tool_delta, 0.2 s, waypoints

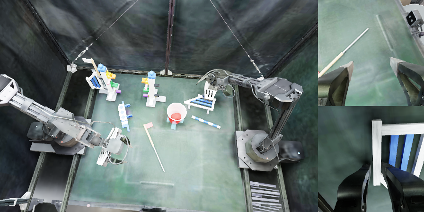R 287 971 506, 0 100 -1, -27 -1 -96, 17. L -119 797 140, 67 71 -22, -32 1 -95, 60. Camera 984, 1 91 42, 100 -1 0

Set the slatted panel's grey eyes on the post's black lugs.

R500500500500499499483 L500500500501500500501
